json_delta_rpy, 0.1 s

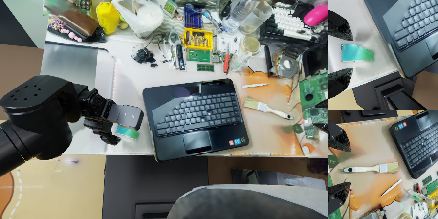R 292 -428 117, 16 49 -86, 95 -32 0, 62. L 234 209 20, -13 -40 -91, -96 27 1, 57. Camera 141 212 707, 23 -19 -95, 1 -98 20

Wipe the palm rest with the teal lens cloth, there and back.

{"left": {"position": {"x": -1.4, "y": 9.5, "z": 18.8}, "rotation": {"roll": -0.1, "pitch": 0.1, "yaw": -0.2}, "grip": 0.85}}
